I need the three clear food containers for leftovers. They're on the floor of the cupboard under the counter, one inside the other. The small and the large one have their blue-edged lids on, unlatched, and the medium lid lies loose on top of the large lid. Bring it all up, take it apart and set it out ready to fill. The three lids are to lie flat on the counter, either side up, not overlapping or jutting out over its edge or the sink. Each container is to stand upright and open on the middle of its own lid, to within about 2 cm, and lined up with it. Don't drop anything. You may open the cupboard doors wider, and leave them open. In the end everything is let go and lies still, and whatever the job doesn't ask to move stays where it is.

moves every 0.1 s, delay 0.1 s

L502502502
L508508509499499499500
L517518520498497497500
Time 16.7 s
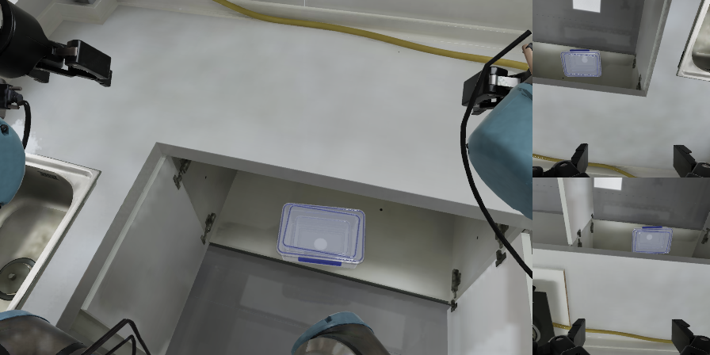C556 R569601337509587549402500519088 L431599360510587549401501517088

L529531533497495495500
L542546545496493493500
L553562554494491492500
L563579559493489491500
L571595560491488490500
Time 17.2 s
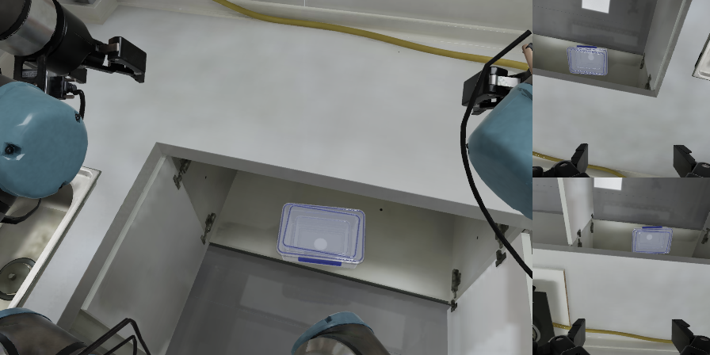C556 R569601337509587549402500519088 L442611372512588546401508510088

L557578545493490492500
L560590541492489491500
L563602536491488490500
L550584526493490492500
L554600522491488491500
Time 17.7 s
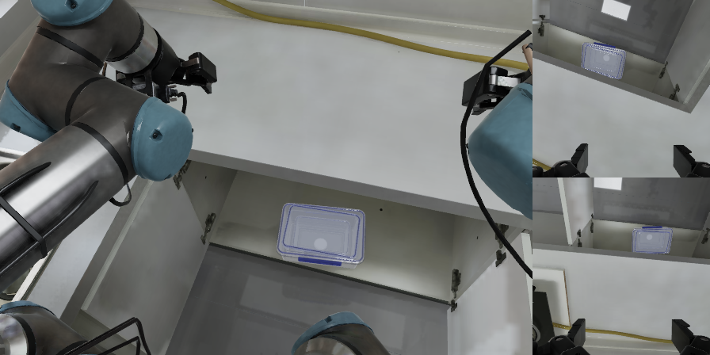C556 R569601337509587549402500519088 L461638386515591540402518497088

L556613515490486491500
L544592509492489493500
L546607502491487492500
L544616492490486492500
L534594491492488494500
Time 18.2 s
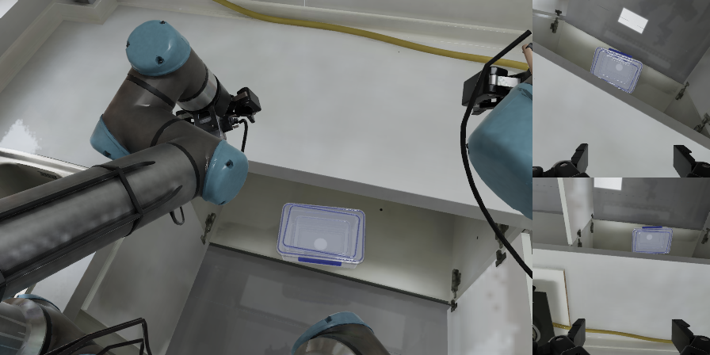C556 R569601337509587549402500519088 L474665389518592534404524484088

L533604482490487494500
L529609473489485494500
L525617463488484493500
L520619453487483493500
L513613447487482494500
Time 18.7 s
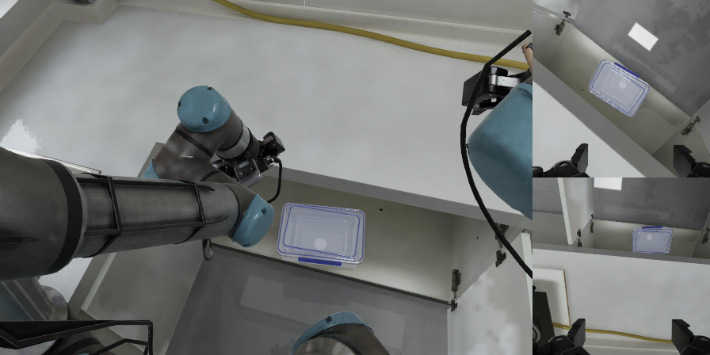C556 R569601337509587549402500519088 L485702382520595526410528466088

L506602444488483495500
L501589444489484496500
L497574447490486496500
L495560453492488497500
L494546461493491498500
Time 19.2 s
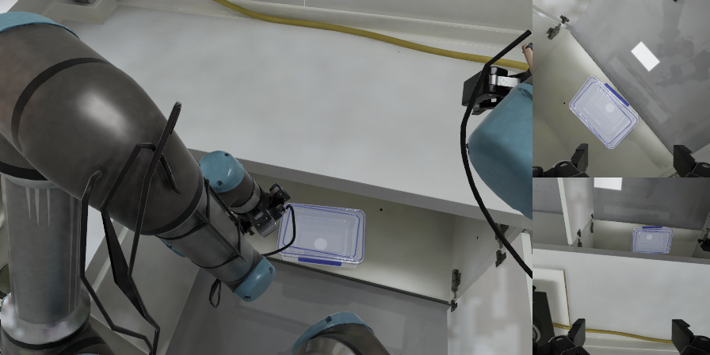C556 R569601337509587549402500519088 L486730366521596518419527448088

L495532472495493499500
L496520482497496499500
L498511489498498499500
L499506494
L500503497
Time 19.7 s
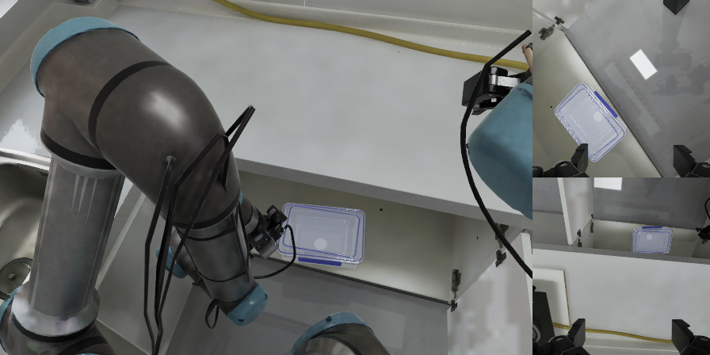C556 R569601337509587549402500519088 L484737359521597515422526442088

hold
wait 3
L502502503
L509507511501498500500
L521515523503496499500
L534527537505494497500
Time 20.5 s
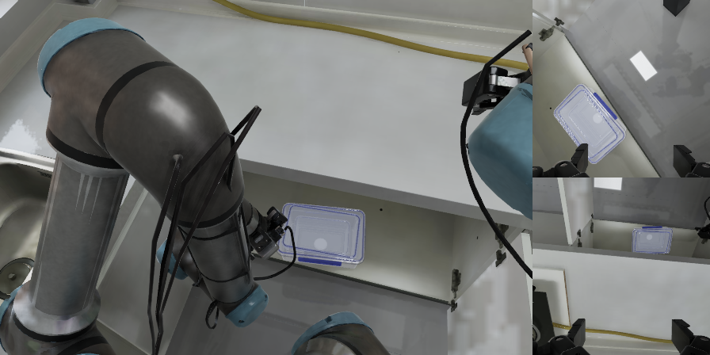C556 R569601337509587549402500519088 L485738360521597515423526442088

L548540550507492495500
L559555561508490494500
L567570568510487492500
L571584571511486491500
L555569554509488492500
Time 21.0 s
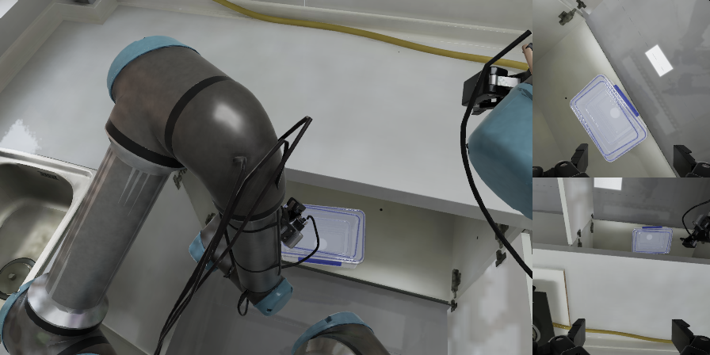C556 R569601337509587549402500519088 L500751375524594523430534437088

L554579552509488491500
L551589548509487489500
L551604546510485487500
L547617542511483485500
L533593529509487488500
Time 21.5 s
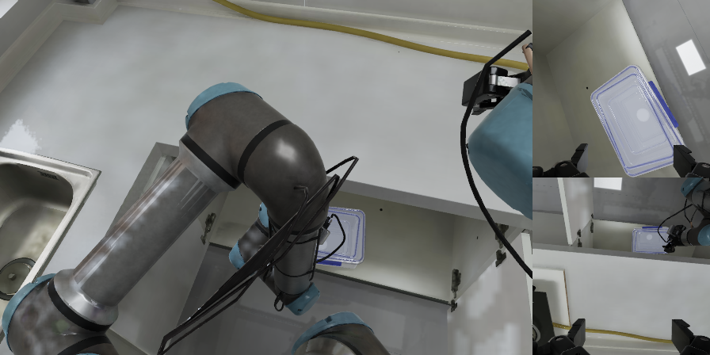C556 R569601337509587549402500519088 L517777391530588536443547432088

L525596521509487488500
L516597513508487487500
L508602507508486485500
L500603500508485484500
L492598493508486484500
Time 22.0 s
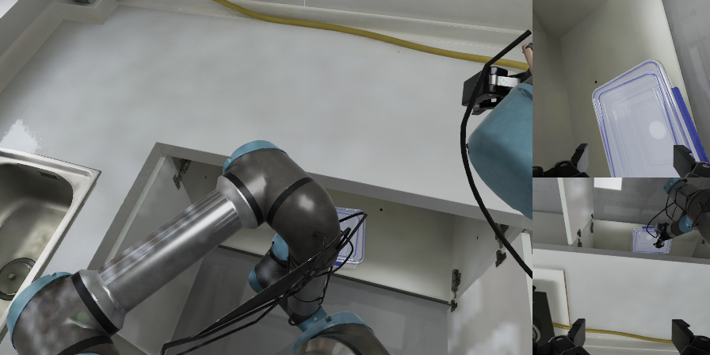C556 R569601337509587549402500519088 L525811398536579550463561430088

L486588488507487485500
L482574486506489487500
L482558486505491489500
L485541488503494492500
L490526492502496495500
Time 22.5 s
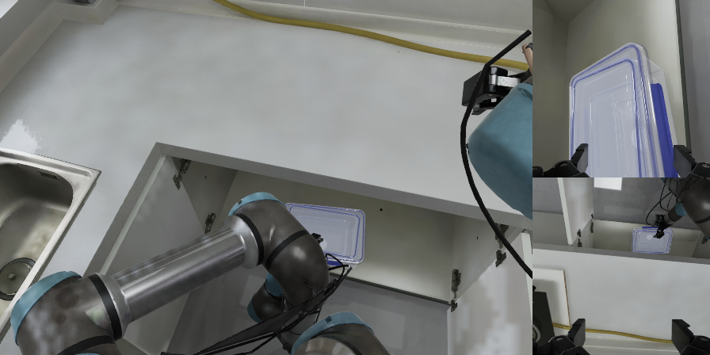C556 R569601337509587549402500519088 L520835394540570559480569431088

L494514495501498497500
L497507498
L499503499
hold
hold
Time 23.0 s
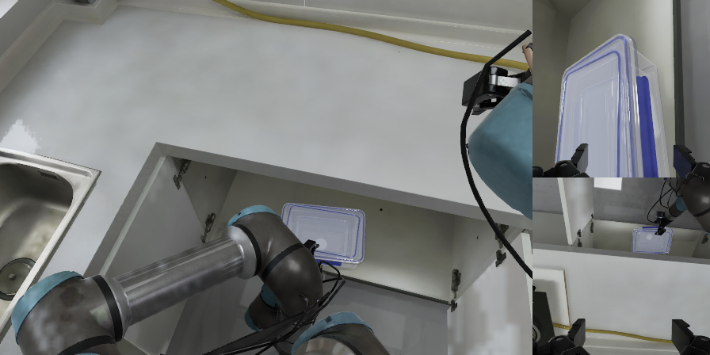C556 R569601337509587549402500519088 L519838393541569560483570431088

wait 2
L501504503
L501507504
L501510506
L501512506
L501513506
L501512506
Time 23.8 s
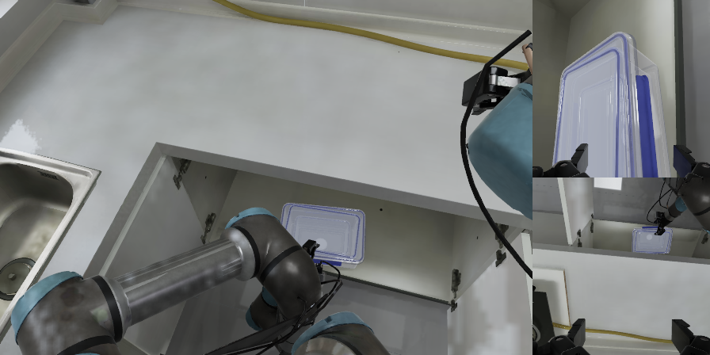C556 R569601337509587549402500519088 L519840394541568560484571431088

L500512505
L500511505
L500510504
L500509504
L500508504
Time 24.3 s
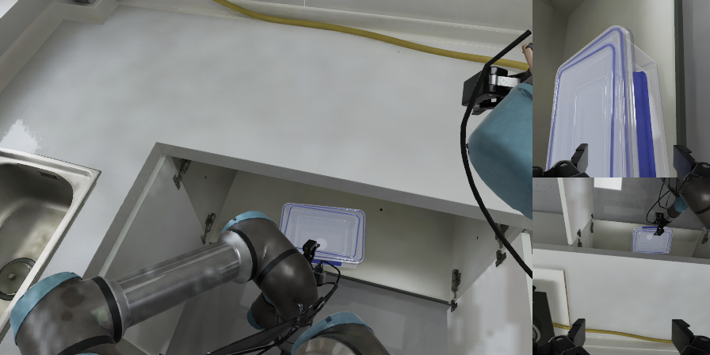C556 R569601337509587549402500519088 L520844396541568560484571431088

L499507503
L499506503
L499506503
L499505503
L500505502
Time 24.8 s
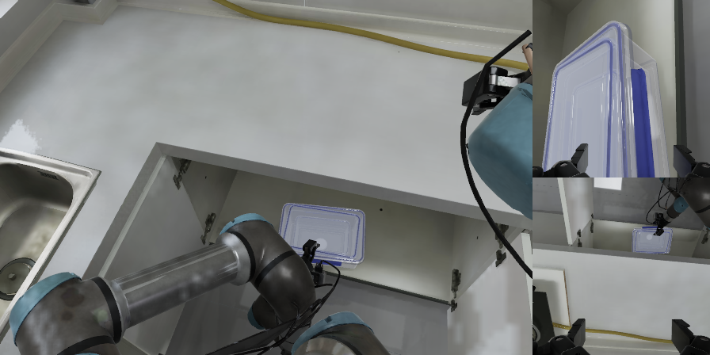C556 R569601337509587549402500519088 L520845396541568560484571431088

L500505502500499500500
L500504502
L499504502
L500504502
L500504502
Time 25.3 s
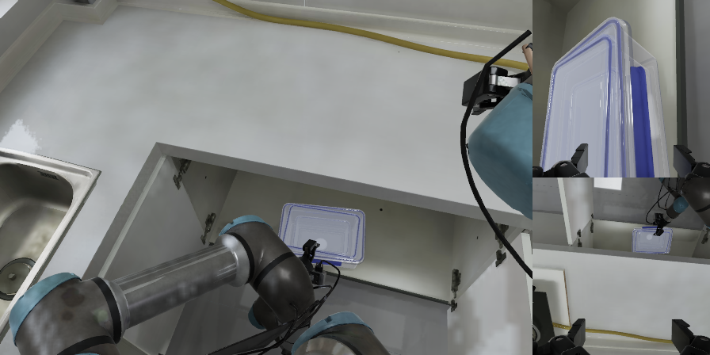C556 R569601337509587549402500519088 L520846397541568561484571431088

L500505502
L500505502
L499505502
L499504502
L499503501
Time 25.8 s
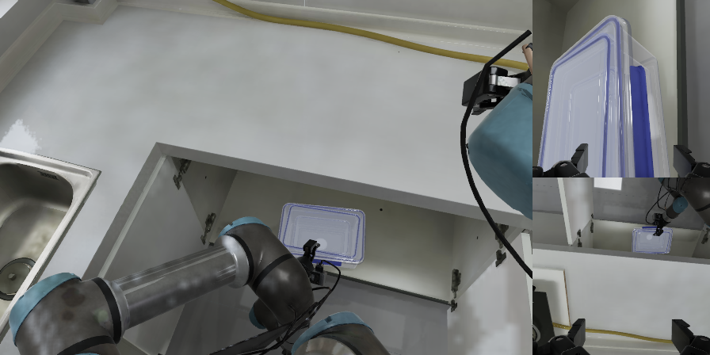C556 R569601337509587549402500519088 L520847398541568561485571431088

L498503500
L498502500
L498502499
L498502499
L498502499
L498502499
L498502499
L497502495
L496502492
L496502488
L496503486
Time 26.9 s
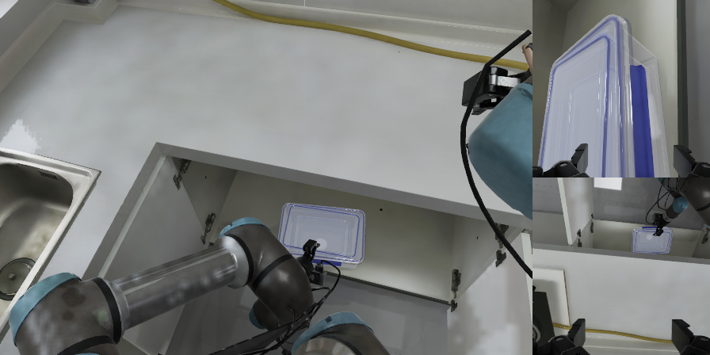C556 R569601337509587549402500519088 L520848397541568561485571431088

L496503486
L496503487
L496503487
L496503488
L496503489
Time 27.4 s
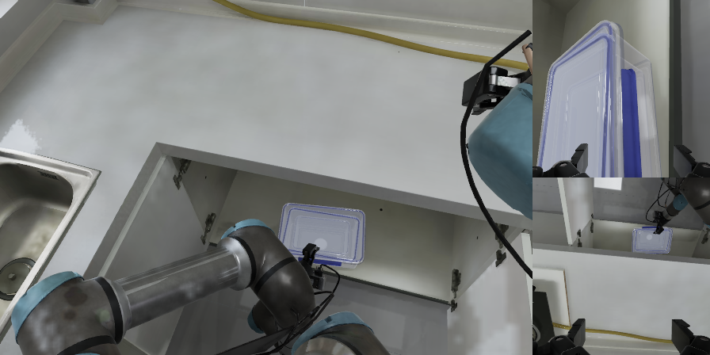C556 R569601337509587549402500519088 L520848394541568561485571431088

L496503490
L496503490
L496503491
L496503492
L496503492
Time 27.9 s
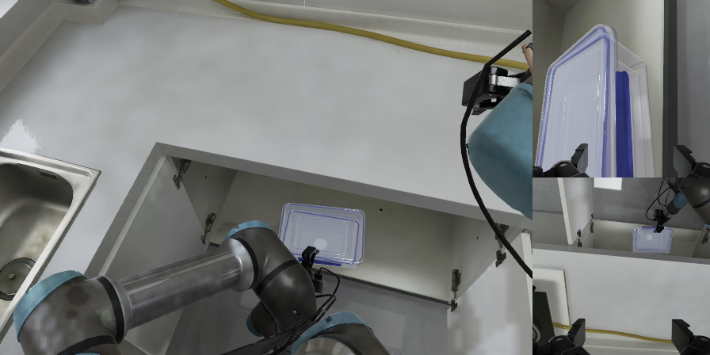C556 R569601337509587549402500519088 L519848391541568561485571431088

L497503493
L497503493
L497503494
L497503494
L497503494
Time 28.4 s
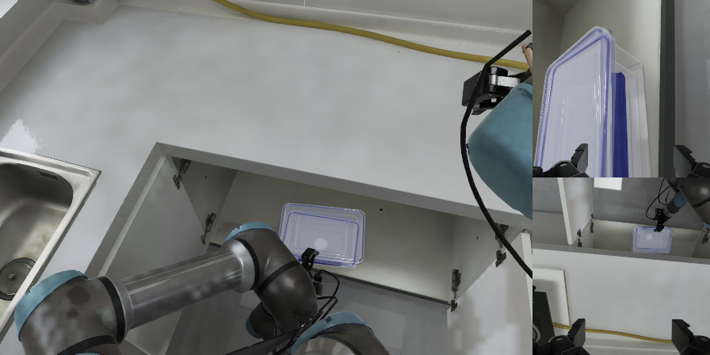C556 R569601337509587549402500519088 L519848390541568561485571431088

L497503494
L497503493
L496503493
L496503493
L496503494499500502500
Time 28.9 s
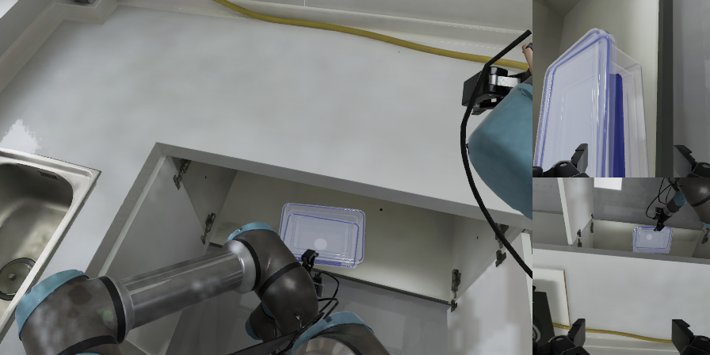C556 R569601337509587549402500519088 L519848389541568561485571431088

L497503495
L497503496
L498502497
L498502498
L499502499
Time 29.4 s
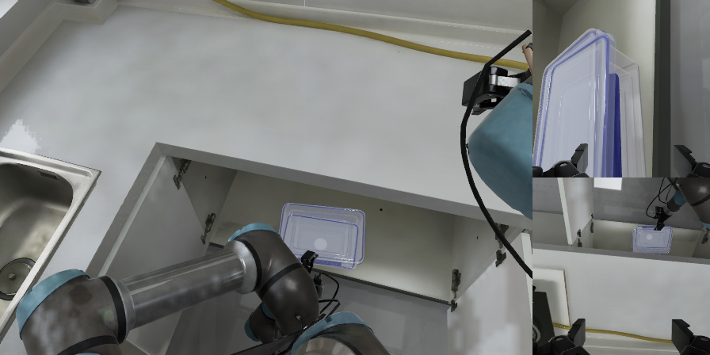C556 R569601337509587549402500519088 L518848388540568561484571431088

L499502499
L499502499
L499502499
L493484503499500500460
L488465508498500500460
L488466508498500500460
L492470508
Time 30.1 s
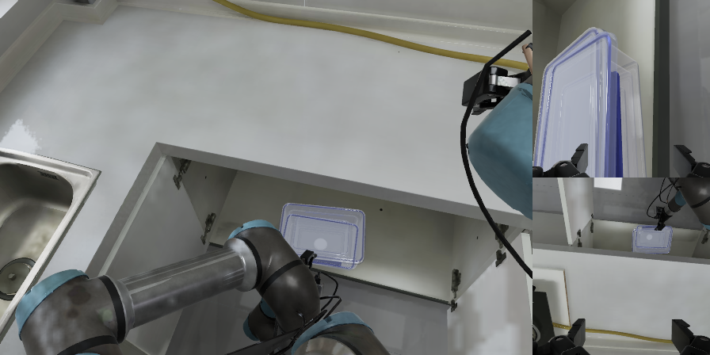C556 R569601337509587549402500519088 L516844388540569560484570430076

L495480505500500500460
L498489503500500500460
L499494502500500500460
L500496502500500500460
L500498501500500500460
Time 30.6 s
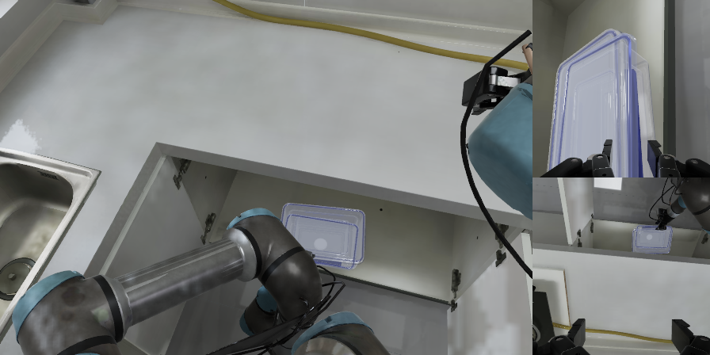C556 R569601337509587549402500519088 L515840389540569560484570430027

L500498501500500500473
L499501500500500500484
L499501500500500500484
L496480493500500501484
L492458486
L489438480
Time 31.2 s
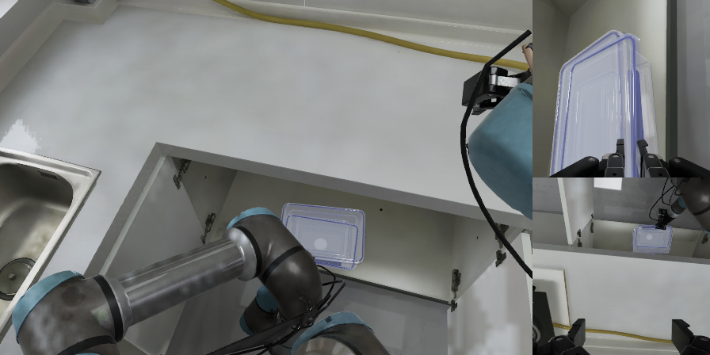C556 R569601337509587549402500519088 L514837389540569560484570430015

L488423477
L484416476498500500487
L487433482498500500489
L485432483497500500491
L481431484494501501492
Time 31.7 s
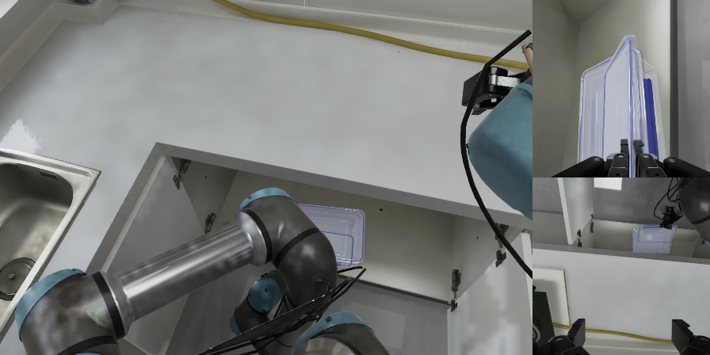C556 R569601337509587549402500519088 L510816383539570560484569430007

L475425484492501502493
L469420485488502503495
L463418487485502504495
L470436490487502503500
L468437490486502504496
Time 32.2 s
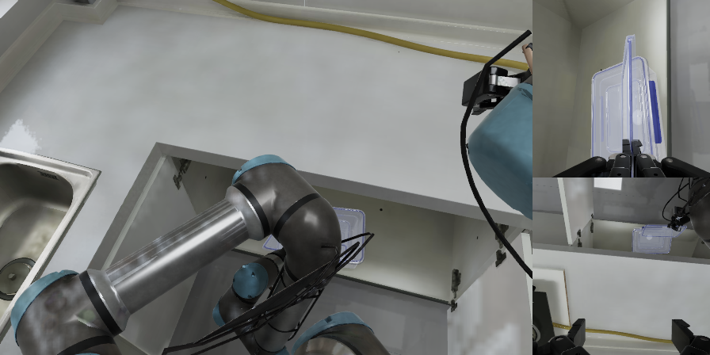C556 R569601337509587549402500519088 L502794379538577551481561423004

L466435490485502504496
L463429490483503504496
L459423489481503504496
L457420488480503504496
L466438490485502503496
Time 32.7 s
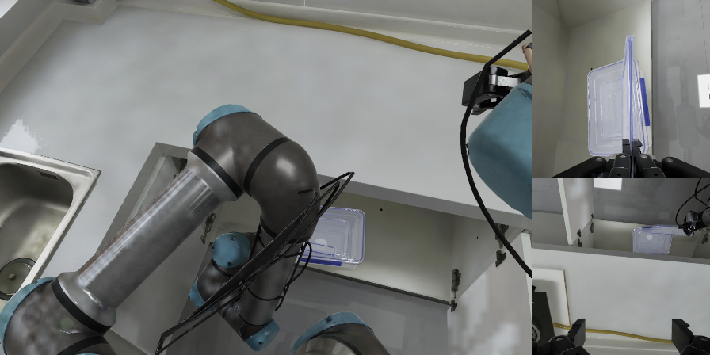C556 R569601337509587549402500519088 L492774376536586536476546414004

L466437490485502503496
L469434490486502503496
L469426491486502503496
L473418492488502503496
L477412493490501503496
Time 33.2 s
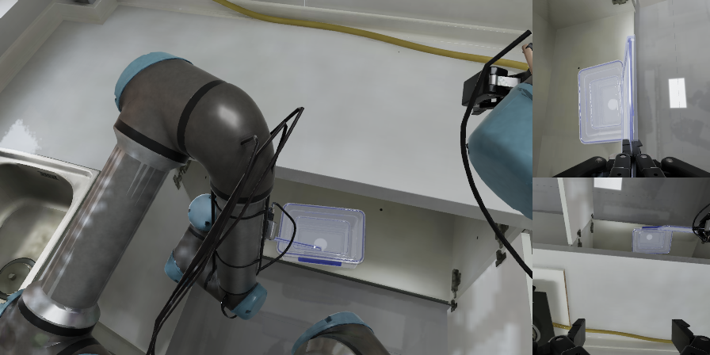C556 R569601337509587549402500519088 L483753374533592522473532409004

L483432494493501502496
L488430495495501501496
L492428496
L495420497
L497413498
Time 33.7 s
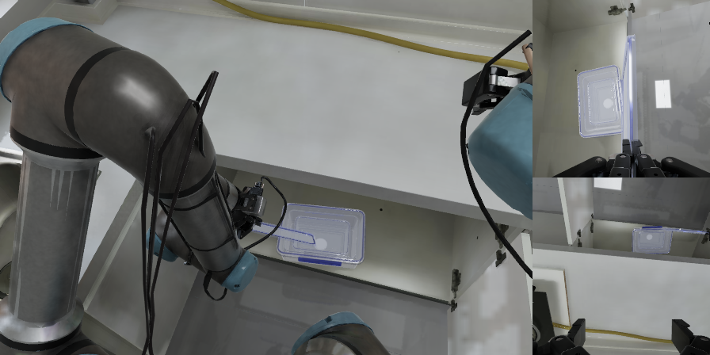C556 R569601337509587549402500519088 L479731373532593516472525408004

L498409498
L498430498
L498429497
L498427498
L499419499
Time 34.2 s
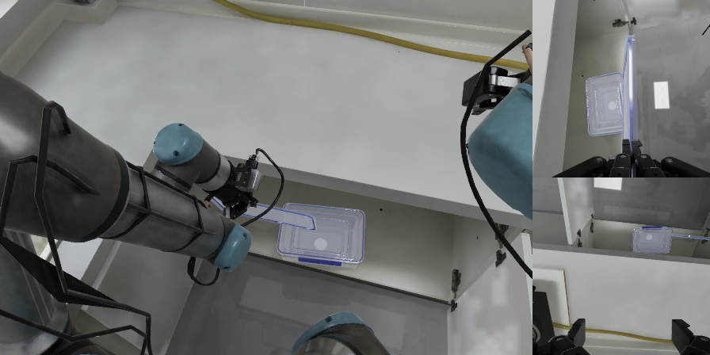C556 R569601337509587549402500519088 L478707373532594516472525407004

L499412499
L499408499
L498429499
L498428498
L498427498
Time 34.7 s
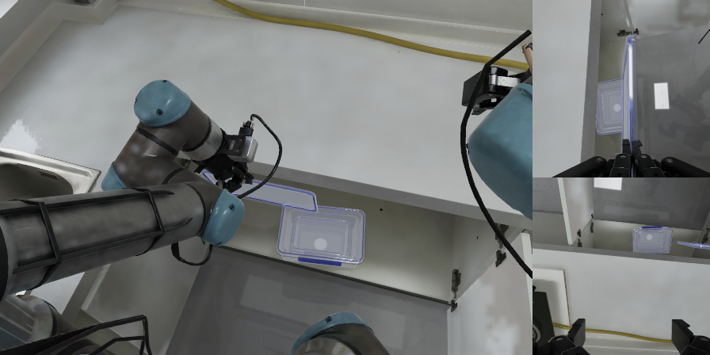C556 R569601337509587549402500519088 L478683373532594516472525407004

L499419499
L499413499
L499431499
L499451498
L498472498
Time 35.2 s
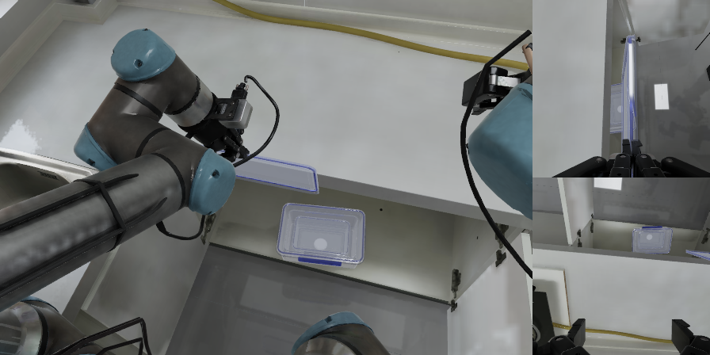C556 R569601337509587549402500519088 L478661373532594516472525407004

L499485499
L499493499
L499496499
L499498499
hold
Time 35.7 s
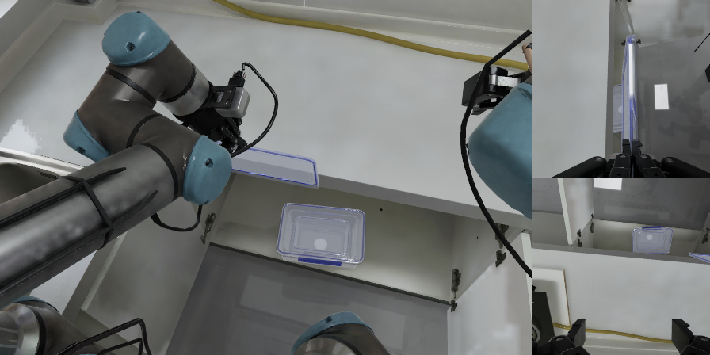C556 R569601337509587549402500519088 L478658373532594516472525407004

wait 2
L500499502
L500500510502500498496
L501502523504499497496
L501504538507499494496
L500506553510499493496
L496509567514499491496
L491511578517499490496
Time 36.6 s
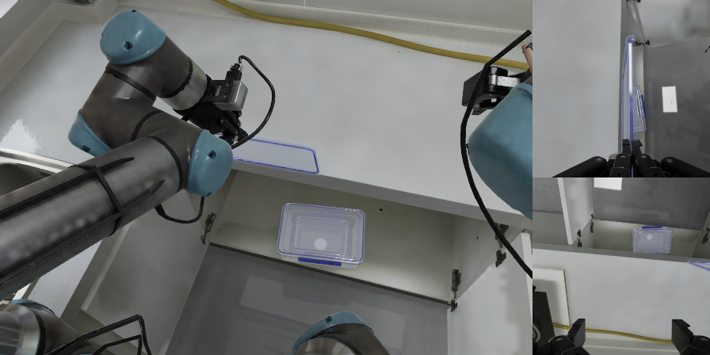C556 R569601337509587549402500519088 L479658382536591522474532409004

L483514586519499489496
L475517591522499490496
L465519592524499490496
L457522590525499492496
L449524585526499493496
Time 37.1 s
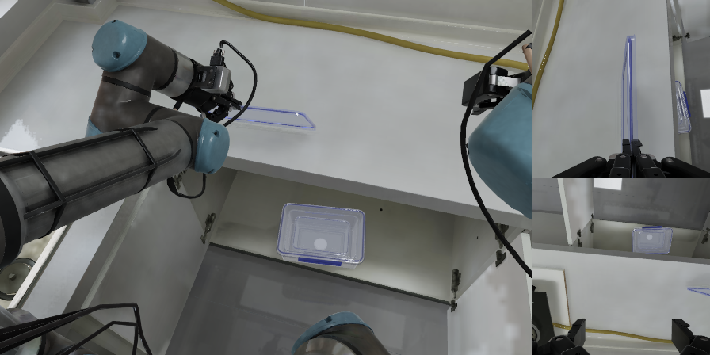C556 R569601337509587549402500519088 L473663409546579540479553418004

L442525577526499495496
L439526567526499496496
L437526556525499498496
L440524545523499499496
L445522535520499500496
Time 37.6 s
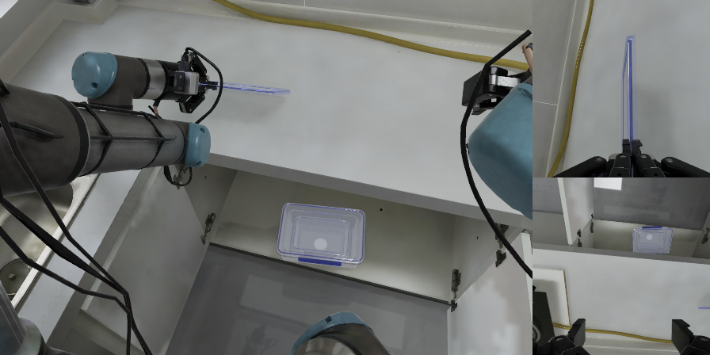C556 R569601337509587549402500519088 L458670429549565558483572433004

L454518525516499501496
L466514517512499501496
L478509510508499501496
L487506505505499500496
L493503503
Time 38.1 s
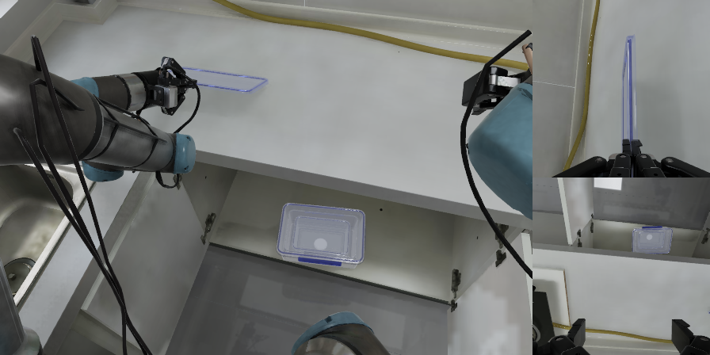C556 R569601337509587549402500519088 L445675437548555569484582446004

L496502501
L498501501
hold
hold
hold
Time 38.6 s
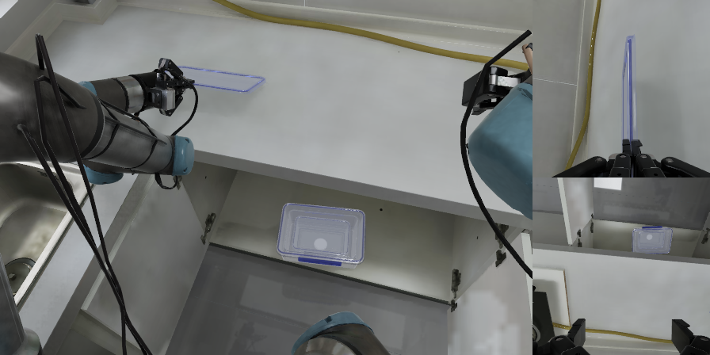C556 R569601337509587549402500519088 L444675437548554569484583447004

L499507499
L499512497
L498518495499501500496
L498522494
L498524493
L498522494
L498522493
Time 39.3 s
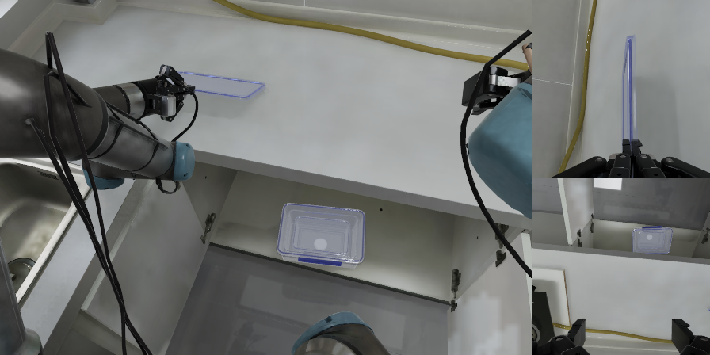C556 R569601337509587549402500519088 L444681436548554569484583446004

L498522492
L497523491
L497523490
L497522490
L498521491
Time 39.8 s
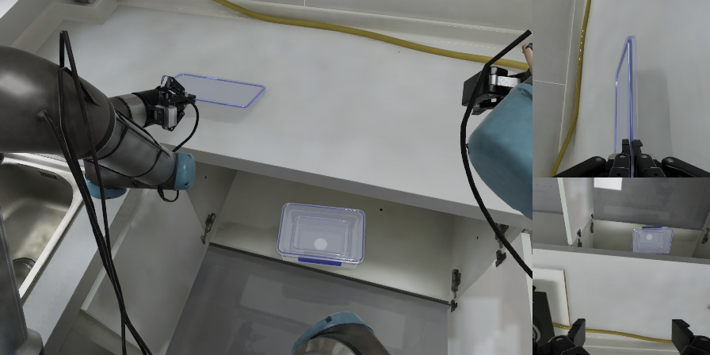C556 R569601337509587549402500519088 L443686434548554569484583447005

L498519492
L498517493
L499516494
L499515495
L499515496
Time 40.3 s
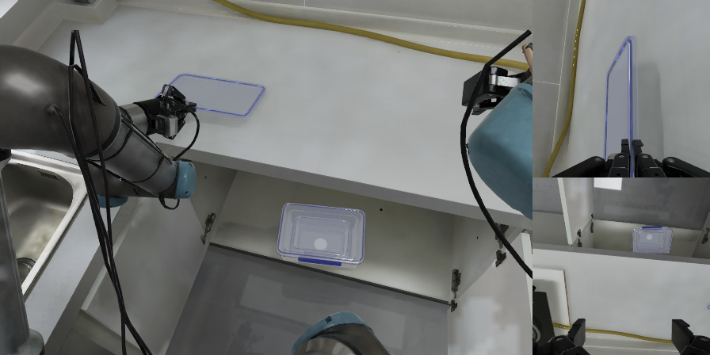C556 R569601337509587549402500519088 L442691432548554569484583446006

L499514496
L499513496
L499512497
L499510497
L499510497
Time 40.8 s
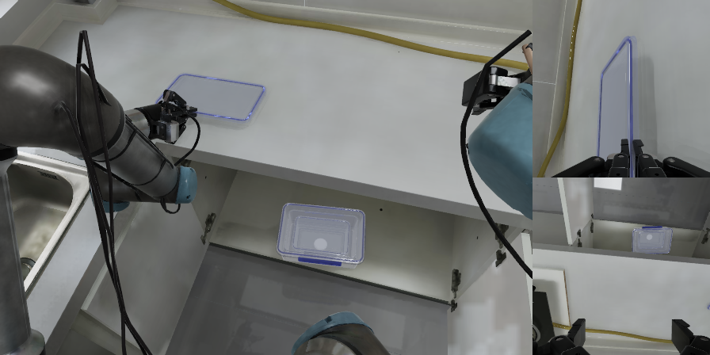C556 R569601337509587549402500519088 L442694432548554569484583446007

L499509497
L499508497
L499508497
L500507497
L500507498
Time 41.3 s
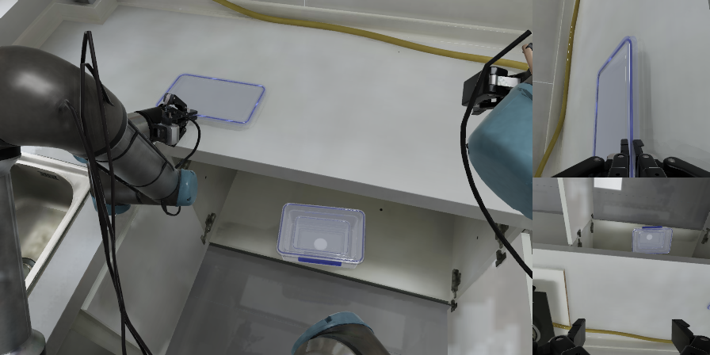C556 R569601337509587549402500519088 L442696431548554569484583446008

L500507498
L500507498
L500507498
L499506498
L499506498
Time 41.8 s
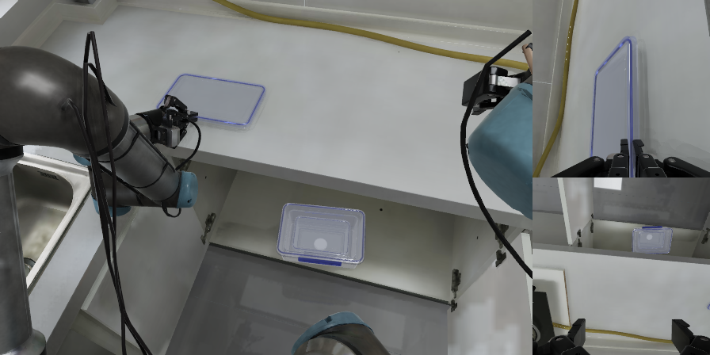C556 R569601337509587549402500519088 L442697431548554569484583446008

L499506498
L499506498
L500506498
L500505498
L500504498
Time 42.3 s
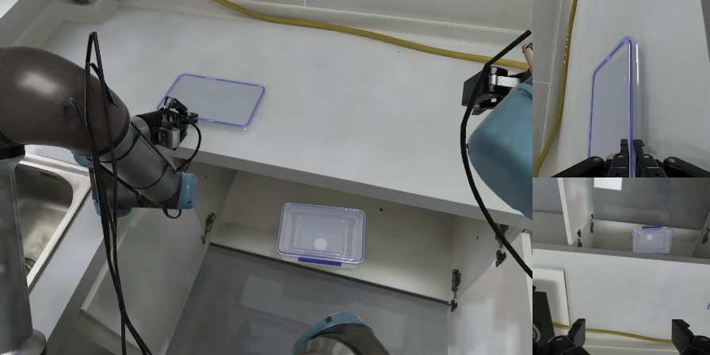C556 R569601337509587549402500519088 L442698431548554569484583446008

L500503498
L500503498
L500503499
L500502499
hold
hold
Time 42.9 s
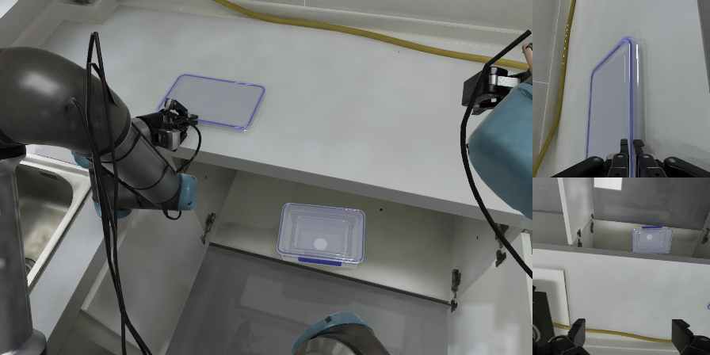C556 R569601337509587549402500519088 L442699430548554569484583446008

hold
hold
L499496496500500501518
L498493491500500501518
L495485482500500501518
L493478475500500500518
